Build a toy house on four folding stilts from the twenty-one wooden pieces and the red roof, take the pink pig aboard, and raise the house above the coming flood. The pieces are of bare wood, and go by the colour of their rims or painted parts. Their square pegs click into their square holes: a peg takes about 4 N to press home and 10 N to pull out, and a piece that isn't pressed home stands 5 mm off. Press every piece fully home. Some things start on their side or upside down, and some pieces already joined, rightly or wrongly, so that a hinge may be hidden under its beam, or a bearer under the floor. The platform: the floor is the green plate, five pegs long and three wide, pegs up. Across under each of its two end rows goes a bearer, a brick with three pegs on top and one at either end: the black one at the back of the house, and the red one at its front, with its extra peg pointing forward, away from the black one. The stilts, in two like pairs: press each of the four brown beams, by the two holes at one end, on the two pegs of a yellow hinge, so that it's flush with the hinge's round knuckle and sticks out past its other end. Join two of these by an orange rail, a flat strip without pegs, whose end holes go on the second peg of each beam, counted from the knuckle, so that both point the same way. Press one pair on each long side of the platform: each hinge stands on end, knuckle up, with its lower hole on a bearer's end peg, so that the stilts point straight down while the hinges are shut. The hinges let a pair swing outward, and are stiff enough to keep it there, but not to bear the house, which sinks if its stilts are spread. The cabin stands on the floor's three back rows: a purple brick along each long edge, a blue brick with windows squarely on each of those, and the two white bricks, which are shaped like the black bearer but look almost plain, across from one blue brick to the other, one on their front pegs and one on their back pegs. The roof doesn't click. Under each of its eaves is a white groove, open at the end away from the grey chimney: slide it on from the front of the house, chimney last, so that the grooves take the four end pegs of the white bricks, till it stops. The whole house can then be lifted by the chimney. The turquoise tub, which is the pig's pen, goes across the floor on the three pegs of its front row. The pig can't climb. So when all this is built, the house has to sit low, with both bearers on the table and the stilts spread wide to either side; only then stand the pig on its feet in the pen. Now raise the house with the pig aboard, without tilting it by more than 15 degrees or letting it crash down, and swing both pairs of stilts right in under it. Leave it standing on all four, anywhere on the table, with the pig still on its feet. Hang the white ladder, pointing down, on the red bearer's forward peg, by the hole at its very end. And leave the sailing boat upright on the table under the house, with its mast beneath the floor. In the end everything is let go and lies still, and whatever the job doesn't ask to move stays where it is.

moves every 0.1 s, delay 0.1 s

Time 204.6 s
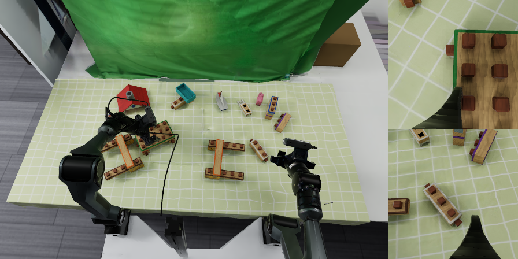C563 R589706329513574566599498483044 L458731361545586523546500411077

L497516489495502502490
L499507495498501500490
L500498502501500499490
L500503499
L499505498
L499505498
L499505498
L499505498
L499505498
L499505498
L499505498
R483505505495499503500 L500490499
R467510510490497507500 L501476499499499499490
R445515512485497508506 L514464502496488489490
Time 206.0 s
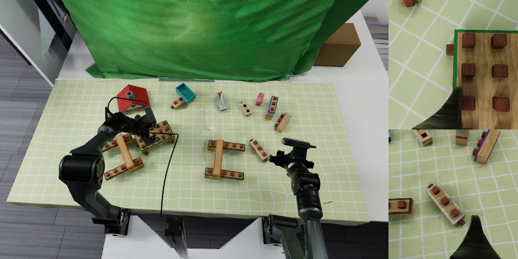C563 R585706330510575565599500485044 L458731361545586523545499411077

R433521511481497507506 L526453507493476478490
R425521505483500503506 L534444513492467470490
R423520501486501499500 L538439517492464465490
R424518495492503496500 L536437517490464464490
R424515491497503494500 L533438516489466463490
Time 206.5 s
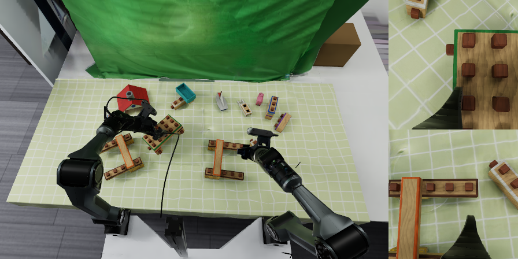C563 R555713334500589546599505489052 L468720363560575528568470433077

R432512487502503495505 L526444514489470466490
R439509485506503495505 L521448512489474469490
R460513491506502496500 L515453510492479474490
R478518499504502497500 L512457507494483478490
R494514503502502497500 L507466504498489485490
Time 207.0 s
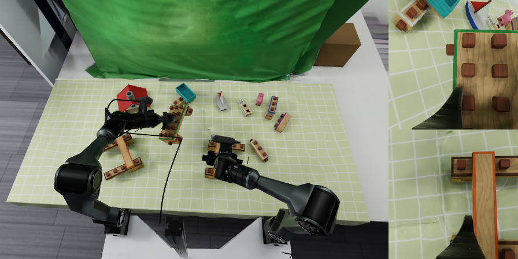C563 R527719330504587548599502488057 L477706367572556540568434470077

R498508502 L504473503501494491490
R499504501 L502477502502497495490
R500502501 L502478501503498497490
R500502501 L502478501503499497490
R500502501 L502478501504499497490
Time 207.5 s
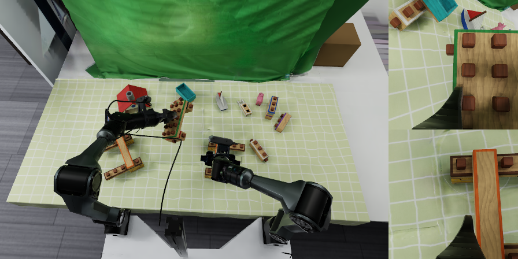C563 R527721331507587549599500485057 L478703368574552543565428477077

L502481501504499498490
L502485502503500498490
L502491502
L501496501
hold
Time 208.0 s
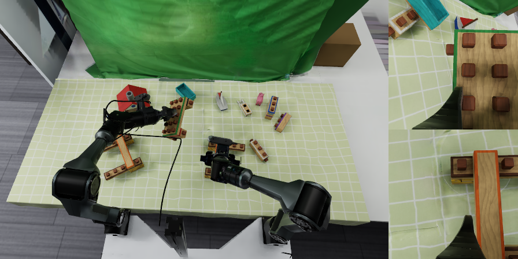C563 R527721331508587549599499486057 L479699368574549546564427475077

hold
hold
R500509503
R500518506501499500500
R500524509
R502526510
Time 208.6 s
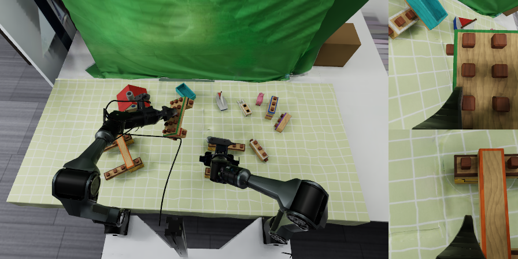C563 R526725332507586550599499488057 L479698368574549545563427475077

R503523510
R504520508
R504515506
R504511505
R504507503500501500493
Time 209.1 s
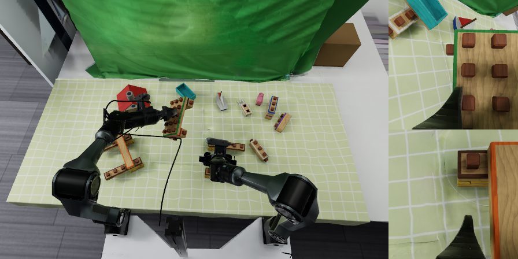C563 R526733335506586551599500489057 L479698368574549545563427475077

R504504502500501500493
R504502500
R504501500
R504501500
R504501500
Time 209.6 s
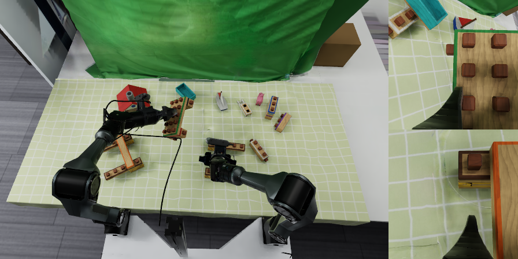C563 R526734336505586551599501489051 L479698368574549545563427475077

R504501500499501499460
R503501500499501499460
R502500500499500499464
R501500499500500500469
R501500500500500500469
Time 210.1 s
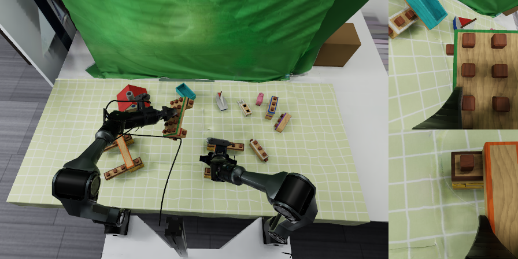C563 R526734336506586551599500488031 L479698368574549545563427475077

R501500499499500500469
hold
hold
hold
hold
L503501497494504505490
